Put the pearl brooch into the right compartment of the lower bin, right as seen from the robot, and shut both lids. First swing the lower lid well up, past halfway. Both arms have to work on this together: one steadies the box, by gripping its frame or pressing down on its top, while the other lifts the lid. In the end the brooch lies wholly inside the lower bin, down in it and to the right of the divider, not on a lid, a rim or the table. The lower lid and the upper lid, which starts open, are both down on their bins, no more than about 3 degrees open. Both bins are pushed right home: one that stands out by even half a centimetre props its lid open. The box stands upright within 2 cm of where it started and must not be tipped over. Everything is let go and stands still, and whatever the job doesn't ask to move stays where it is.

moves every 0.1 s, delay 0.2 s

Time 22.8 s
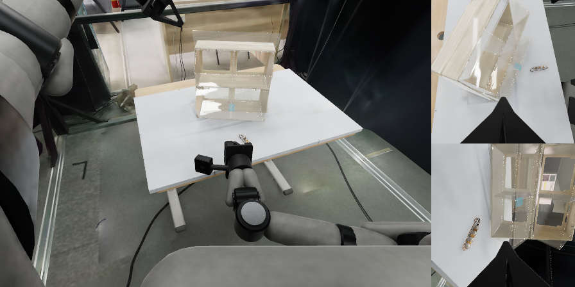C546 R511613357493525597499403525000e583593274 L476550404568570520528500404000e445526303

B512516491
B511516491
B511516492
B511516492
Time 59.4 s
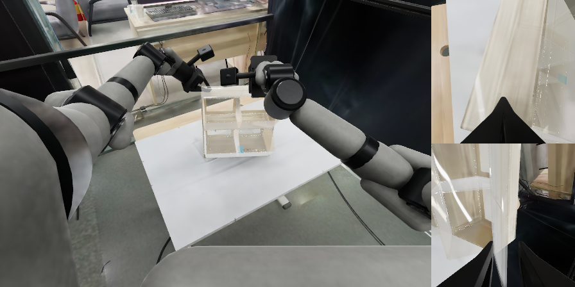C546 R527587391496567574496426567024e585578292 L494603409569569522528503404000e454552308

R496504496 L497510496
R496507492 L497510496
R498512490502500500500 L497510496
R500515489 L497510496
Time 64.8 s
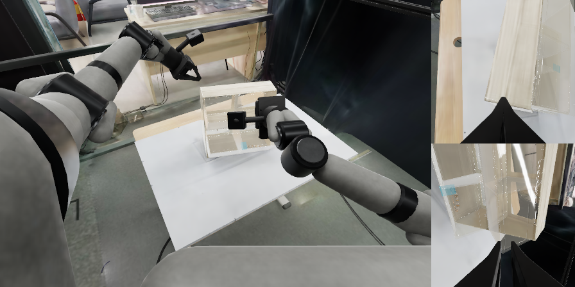C546 R530596373488560579493420560008e598580277 L487594410565571527537501407000e450548307

R511485528493497498500 L510516501
R505490529494497499500 L506515500
R501494533494498500500 L502514500
R502495532495499500500 L500511501
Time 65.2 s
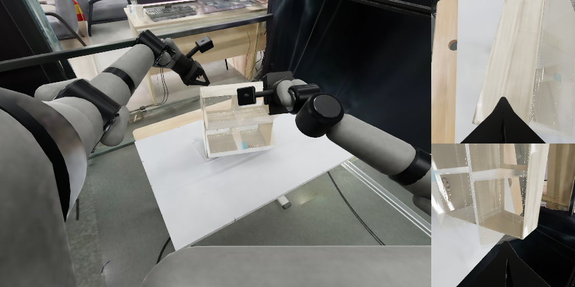C546 R535592384487568572488427567000e598573284 L493599410566571526537500407000e452550307

R498495532496498500500 L500509501
R497497534496499499500 L500508501
R499498535495500500500 L500507501
R496497535495499500500 L499508500
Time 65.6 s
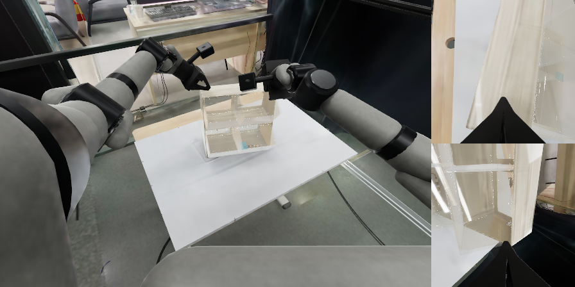C546 R538593398489574567487432572000e592570291 L493602410566571526537500407000e453551308

R497497536496499500500 L500509500
R495498535496498500500 L499511500
R495497535496498501500 L499511499
R495496536496499501500 L499510498
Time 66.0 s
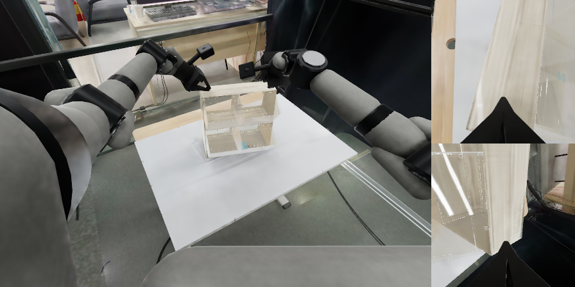C546 R539595412490578561486438577000e582565300 L493603411566570527537501407000e454552308

R494495535497499500500 L499510498
R490502530498498500500 L499509498
R491505527 L499509498
R487507514498498501500 L498509498
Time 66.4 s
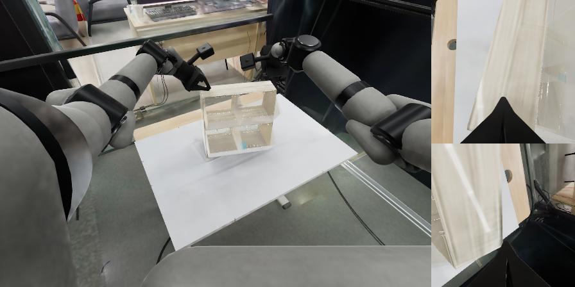C546 R541596426491582557486442580000e568556308 L493603411566570527538501407000e454552308

R481512503498497501500 L498509497
R476517502500496501500 L498509497
R484523500499498501500 L499509497
R491530496498498501500 L498511497
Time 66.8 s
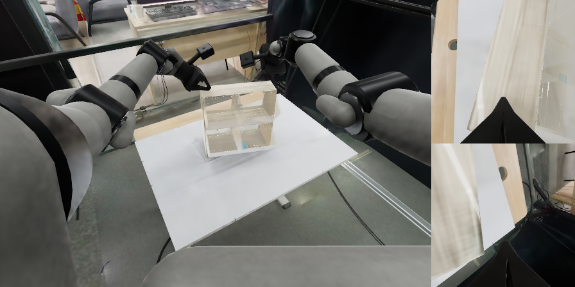C546 R540597432490581558486441580000e555550312 L493602411566570528538502407000e454552308

R495525493497498501500 L499509498
R496515490 L500508496
R500505490e511469500 L499508495
R510504491e498453501 L498508495
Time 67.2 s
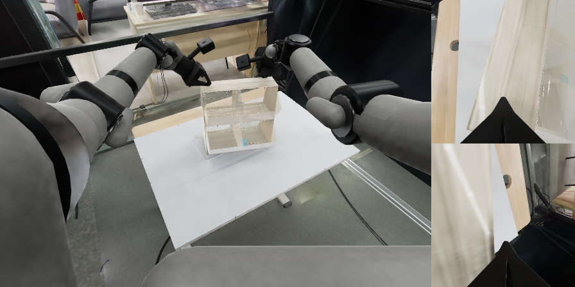C546 R536600430488582556485443580000e553548312 L494598412566569529538502407000e453551308

R517499492499503499500 L497508495
R506500492 L496508495
R496503491 L498507495
R493504491 L498508495
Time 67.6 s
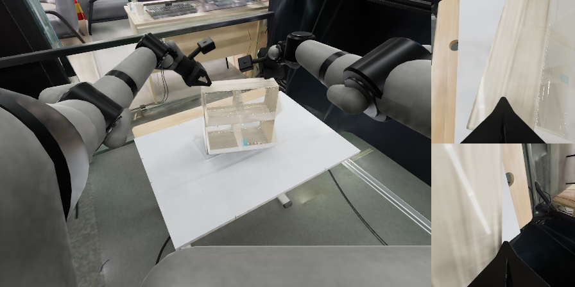C546 R541600427490581557487442580000e552537312 L494598411566570529538502407000e452551307

R492504493 L498508496
R493505493 L498508496
R494505491 L499508496
R494507492 L499508496
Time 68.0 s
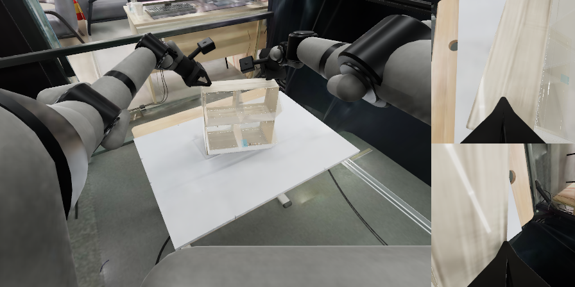C546 R541599425490581557487442580000e549532311 L494598411566570529538502407000e452551307

R493506495 L498508496
R492505497 L498508496
R492506497 L498508496
R492507497 L498508496
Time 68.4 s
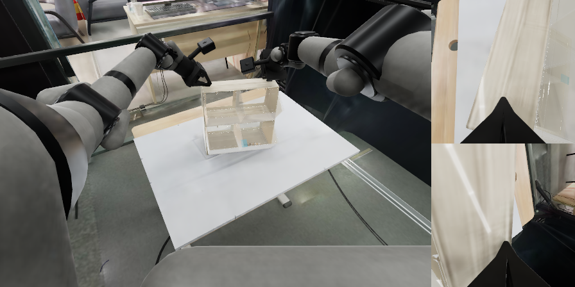C546 R541599424490582557487442580000e547530311 L494598411566570529538502408000e452551307

R492506497 L498508496
R494504498 L499508496
R496504498 L499508496
R497504498 L499508496
R497504498 L499508496
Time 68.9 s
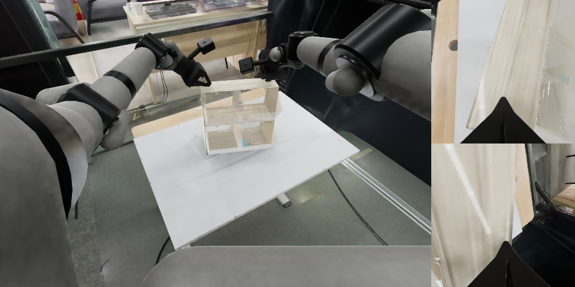C546 R540599423490582557486442580000e546530311 L494598411566570529538502408000e452551307

R498504499 L499508496
R499504499 L500508496
R499504499 L500508496
R499504499 L499508496
R499504499 L500508496
R499504499 L500508496
R499504499 L500508496
R499503499 L500508496
R499504499 L500508496
R499504499 L500508496
R499503499 L500508496
R499503499 L500508496
R500503500 L500508496
R499497501 L500508496
R500490502498500499500 L500508496
R500490510 L501507496
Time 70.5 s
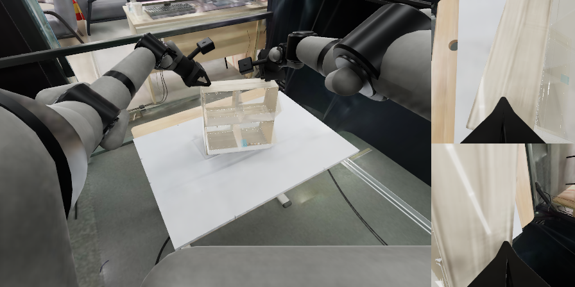C546 R539599423489582556485443581000e547531311 L493598411566570529538502408000e452551307

R502491520 L501507496
R512497521502503499500 L501507496
R522506516501505499500 L501507496
R521515510501505499500 L501507496
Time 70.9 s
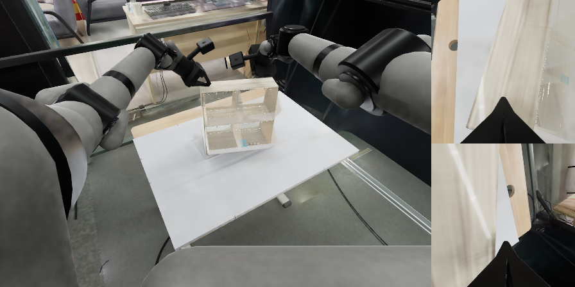C546 R532596428486583554482444581000e551540312 L493598411566570529538502408000e451551307

R505517505 L501507496
R491509506 L501507496e492523498
R496507508e494527501 L500508496e492527498
R505503505e501519501 L500509496
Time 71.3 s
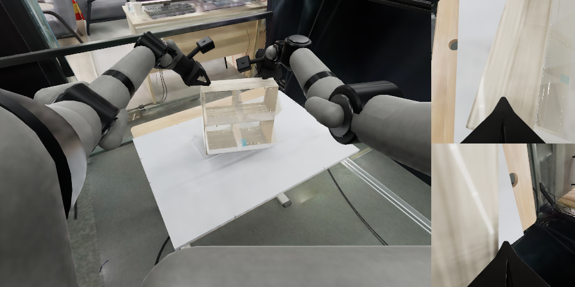C546 R537600429489584554485445582000e551551312 L493596411565570529539501408000e451550307

R507499501e510499501 L500508497
R510497497 L499507497
R515497495 L497507497
R518496493499503499500e498455501 L497507496e496502499
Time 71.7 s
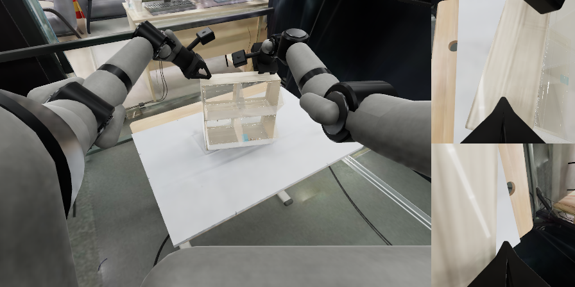C546 R534599430487582556484443581000e550549313 L494593411567569529538502407000e450552307

R518495495499503498500 L497507497e495506499
R513495496 L497508497
R512495496 L497507497
R512495495 L497507497
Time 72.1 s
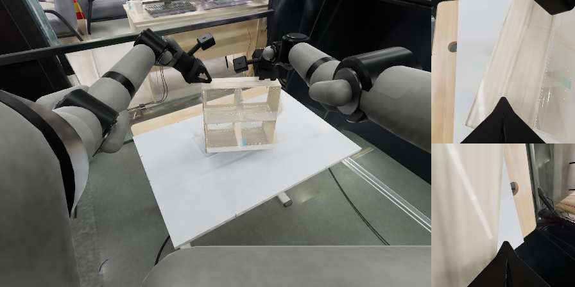C546 R536601427487583554485444582000e550539313 L494595411567569529537502407000e451553307

R512495495 L496507497
R511495495e496489496 L496507497
R510495495e495491495 L496507497
R509495500 L496507497e494502499
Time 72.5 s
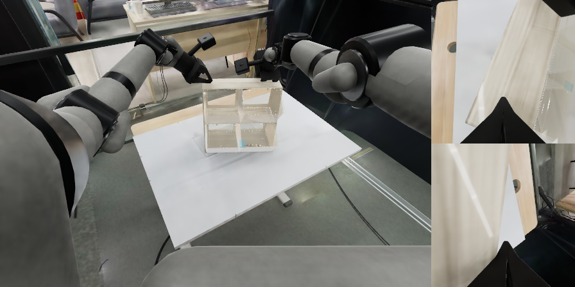C546 R537601424488584554485445582000e548534312 L495595410567569528538502407000e451553307

R510495503 L496507498e495499499
R509495503 L496507498
R510495503 L497507498
R510495503 L497507498
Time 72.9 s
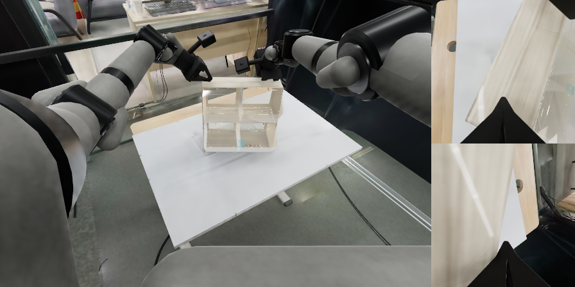C546 R537600423489584554484445582000e547530312 L494593410567569528538502407000e450551307

R510495503 L496507498
R508496502 L496507498
R507497502 L496507498
R506499502 L496507498
R505498502 L496507498
R501499501 L496507498
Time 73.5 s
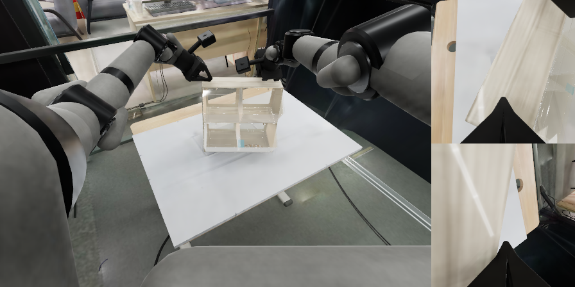C546 R538600423489584554484445582000e547530312 L494593410567569528538502407000e451551307

R498499501 L496507498
R498499501 L496507498
R498499501 L496507498
L496507498
L497507498
L496507498
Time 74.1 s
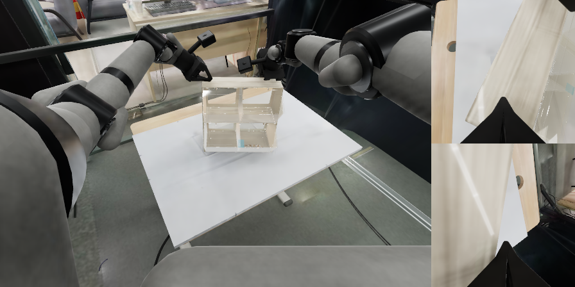C546 R539599423489584554485445582000e548529312 L494593410567569528538502407000e451551307

L497507498
L497507498
L496507498
R500494501 L497507498
R500488501 L497507498
R500482501 L496507498
R500481501 L496507498
R499476500 L496498498
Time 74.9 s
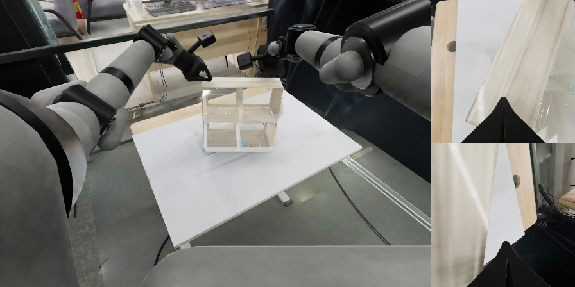C546 R539594424490583555484444582000e547527311 L494593410567569528538502407000e451551307

R500469499 L496488498
R500461498 L495480497
R501456496 L495471498
R501473497 L485466498
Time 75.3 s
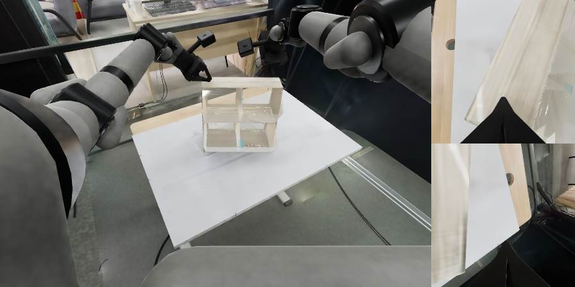C546 R538582424490583554485445582000e546521309 L493593409565571527539499408000e449550306

R501491499 L482462498503500499500
R501505498 L480465498503500500500
R502509498 L483472498
R501508498 L488474498
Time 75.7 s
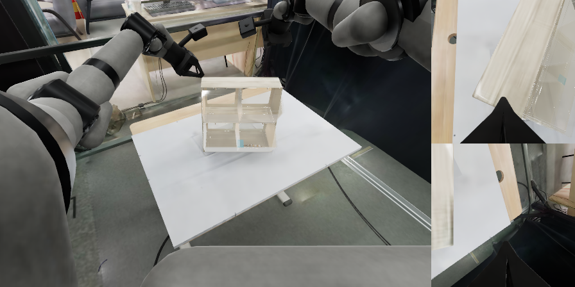C546 R539573424491582556484443581000e545515308 L485587407564572527540499408000e445548305

R501506499 L492474499503501499500
R500503500 L494475499503501499500
R501502500 L496477499503501499500
R501503499 L498477500503501499500
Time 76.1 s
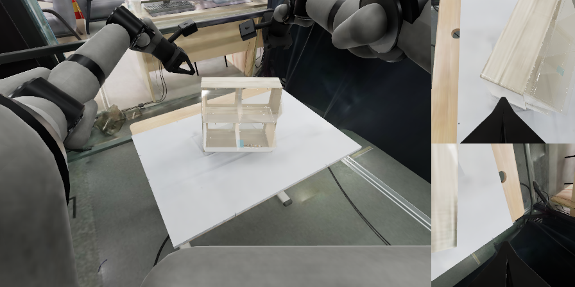C546 R539574423490583555484444582000e546516308 L480585406564572526540498408000e441547303

R500501500 L498478500
L498477500
L497476500503501499500
L500477501503501499500
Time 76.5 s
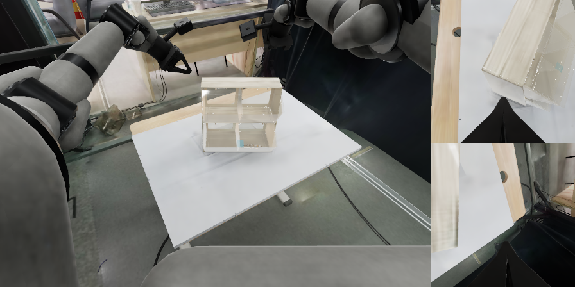C546 R539575423490583555484445582000e546516308 L478584405564572526540498408000e440546302

L503479502503501499500
L505480502503501499500
L505481501503501499500
L505482501503501499500
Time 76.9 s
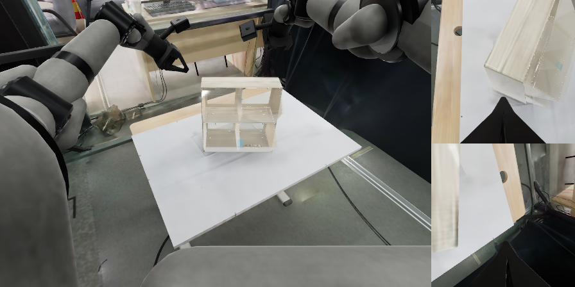C546 R539575423490583555484445582000e546516308 L476583405564572527540499408000e439545302

L504482502
L502487502
L501493500
L501498499
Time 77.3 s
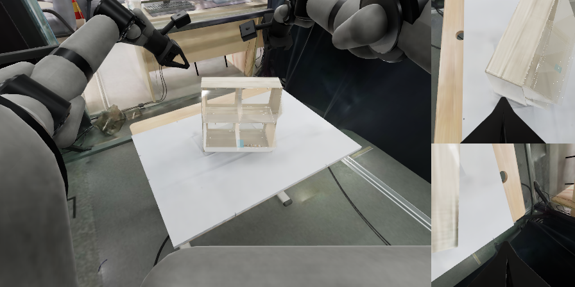C546 R539575423490583555484445582000e546516308 L477578406564571528539501408000e439545302

hold
hold
hold
R500501500501500500540 L500501500500500500540
R500502500501500500540 L500501500500500500540
